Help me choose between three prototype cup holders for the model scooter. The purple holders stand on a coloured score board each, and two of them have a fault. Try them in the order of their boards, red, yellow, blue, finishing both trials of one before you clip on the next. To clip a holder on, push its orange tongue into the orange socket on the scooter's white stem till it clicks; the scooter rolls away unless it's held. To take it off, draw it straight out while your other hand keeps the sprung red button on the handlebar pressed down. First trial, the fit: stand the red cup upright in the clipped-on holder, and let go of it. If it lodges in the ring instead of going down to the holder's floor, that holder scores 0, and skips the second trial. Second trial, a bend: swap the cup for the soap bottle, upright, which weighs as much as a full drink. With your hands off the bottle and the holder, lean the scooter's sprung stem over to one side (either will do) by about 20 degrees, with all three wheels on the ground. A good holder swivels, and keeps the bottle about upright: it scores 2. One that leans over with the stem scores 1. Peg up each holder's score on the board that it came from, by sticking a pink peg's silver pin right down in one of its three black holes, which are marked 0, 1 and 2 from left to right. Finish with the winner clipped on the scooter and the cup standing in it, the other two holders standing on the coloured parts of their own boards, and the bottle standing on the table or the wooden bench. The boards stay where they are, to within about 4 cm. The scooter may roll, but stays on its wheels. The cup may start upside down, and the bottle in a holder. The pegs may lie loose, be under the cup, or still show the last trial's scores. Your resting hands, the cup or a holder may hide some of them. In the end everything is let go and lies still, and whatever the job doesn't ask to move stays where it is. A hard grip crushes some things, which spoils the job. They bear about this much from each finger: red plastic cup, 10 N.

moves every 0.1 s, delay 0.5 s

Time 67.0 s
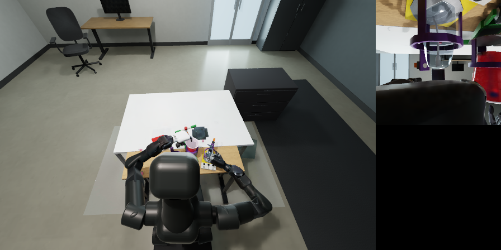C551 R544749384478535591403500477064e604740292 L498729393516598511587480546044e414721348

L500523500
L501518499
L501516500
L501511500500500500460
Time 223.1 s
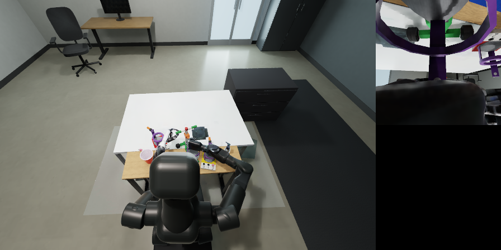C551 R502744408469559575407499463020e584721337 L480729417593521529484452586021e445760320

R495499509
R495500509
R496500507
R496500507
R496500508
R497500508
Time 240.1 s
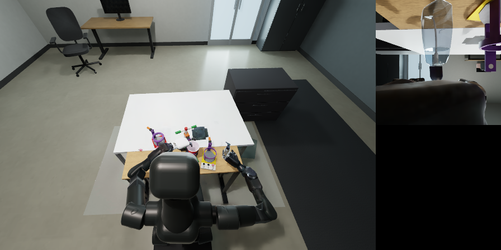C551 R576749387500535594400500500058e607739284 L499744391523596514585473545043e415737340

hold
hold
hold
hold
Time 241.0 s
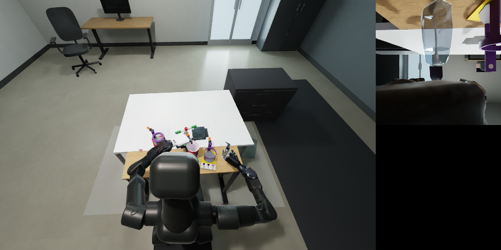C551 R576749387500535594400500500058e607739284 L499737392524596514585472544043e415733342

L504513497
L503515499
L501517500
L501517500
L502511500501500499460
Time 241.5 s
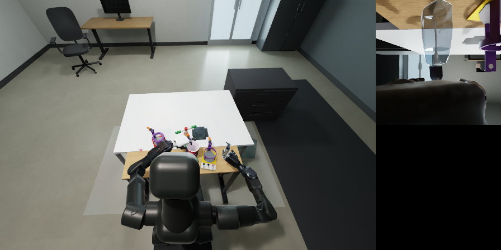C551 R576749387500535594400500500058e607739284 L499741391519598510586479547043e416734342

L502505500501500499460
L502501499500500500482
L502500499500500500505
L502500500501501500505
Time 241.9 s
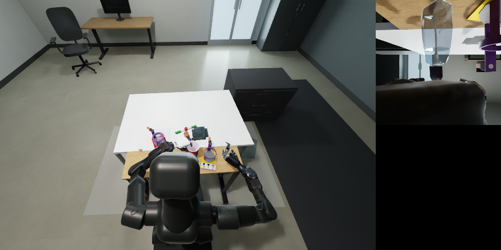C551 R576749387500535594400500500058e607739284 L499746391518598510586480547035e416736341

L502500500
L500491501
L498482502
L498471503
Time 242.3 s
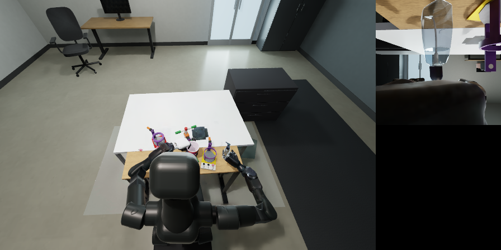C551 R576749387500535594400500500058e607739284 L499747391518598510586479547004e416736341

L499462503
L499458503
L499456502
L499461501
L499466502
L499481501
L499491501
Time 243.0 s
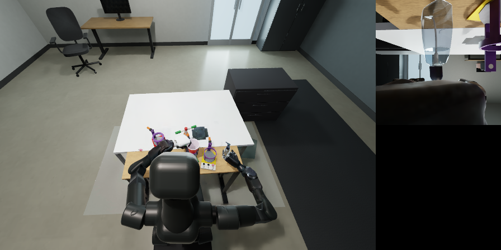C551 R576749387500535594400500500058e607739284 L499736391518598509586480547004e417730344

L499497500
hold
hold
hold
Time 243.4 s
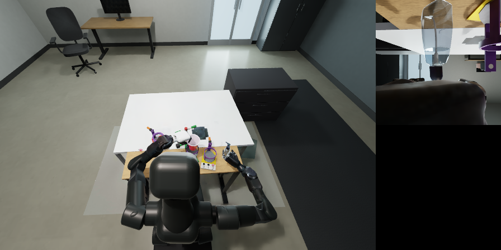C551 R576749387500535594400500500058e607739284 L499724391518598511586479546004e417724348

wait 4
R501504510500501501500 L486498495499498500500
R501508521 L472496489499497499500
R500505518 L477497493
R497501516 L475500493500497500500
R498502515e488509514 L470501490499496500500
R499504517e486510516 L463500488499496500500
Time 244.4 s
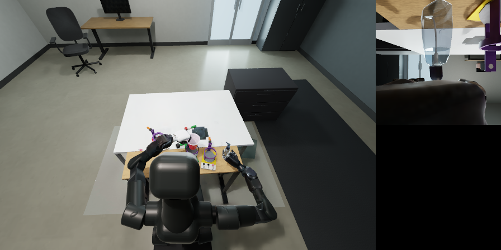C551 R577752389501536593400500501058e606740286 L497722390518598510586479547004e415723348

R499501513 L472500493500496501500
R498499507501501501460 L473504494500495501500
R499498503501501500460 L469507493500495500500
R499499501501500500462 L462510492499493500500
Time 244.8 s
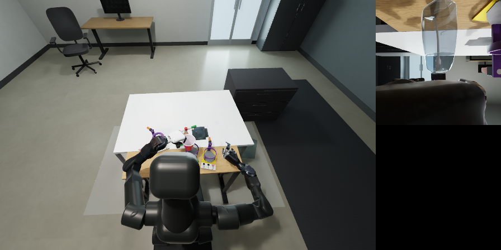C551 R577754394501536593400501501058e603742290 L486721386519598510584478550004e407724344

R500500501500500500480 L472508496499494500500
R500499501500500500481 L474509496499495500500
R500499501500500500481 L470512495499494500500
L464514495500492500500
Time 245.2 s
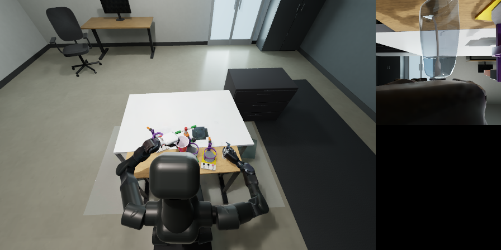C551 R577754397501536593400500501025e601744293 L476722384518598511581479555004e399725339

L474511497500494500500
L474511496500494500500
L470511496500493500500
Re497504499 L463514495500492500500
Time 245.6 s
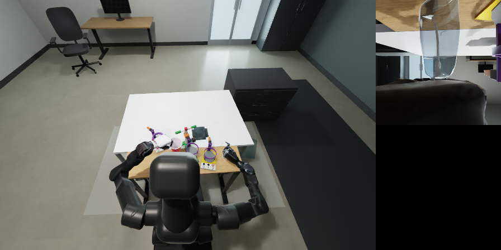C551 R577754397501536593400500502024e601744293 L465726382517598511576480561004e391727332

Re496504499 L474511496500494500500
L474511495499495500500
L470512495500494500500
L463514495500492500500e487506468
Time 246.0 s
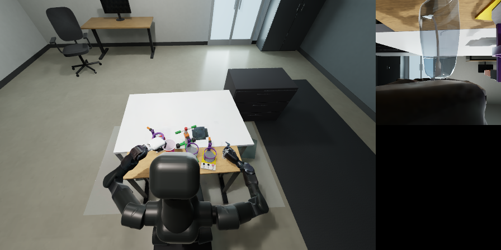C551 R577754397501536593400500502024e601744293 L454730381516598512571480568004e384728323

L474512496499494501500e493506478
L474512496499494500500
L469512496500493500500
L461515495499491500500
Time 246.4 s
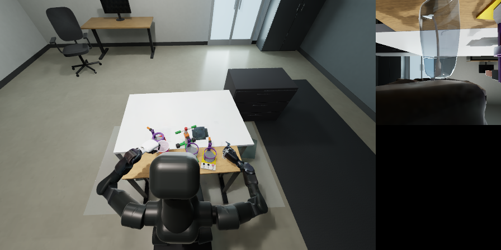C551 R577754397502536593400500502024e600745293 L441734380515598513564480574004e377730312

L474512496499494500500
L474512496499494501500
L469512495500494500500
L462514495500492500500
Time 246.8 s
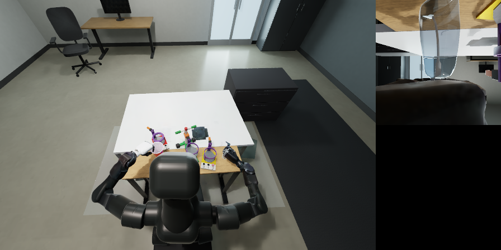C551 R577754397502536593400500502024e600745293 L432737378515598514558480579004e374731304

L473513496499494501500
R500495500 L474513495499494501500
R501489500 L469512495500493500500
R501485500 L461514495499491500500
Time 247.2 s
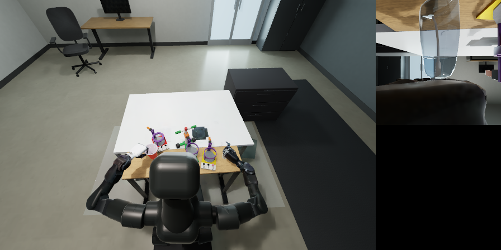C551 R577754397502536593400500502024e600745293 L421741377514598515552480583004e370731296

R503486501 L473512495499494501500
R503485502 L474511495499495501500
R502485502 L470512495500494500500
R502483501 L465514495500492500500
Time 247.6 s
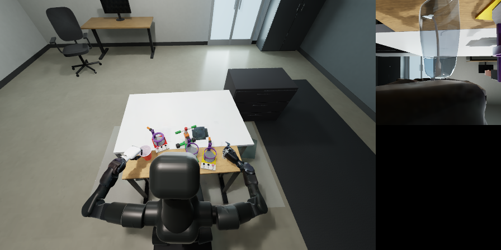C551 R576754397501537593400500501024e600745293 L410745376513598516544480588004e368730288

R503486501 L475521495499495500500
R503491502 L485526497499497500500
R502495502 L493523499
R502495502 L499519499
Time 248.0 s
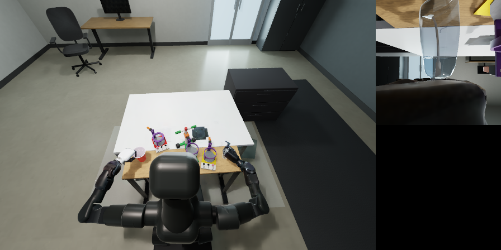C551 R576750397501537593400500501024e602743292 L399749375511598516536481591004e367730282

R502495502 L501510499500500500540e500499498
R502495502 L500504500500500500540e498496499
R501496502 L500503499500500500529
R500497501 L499500500501500501513
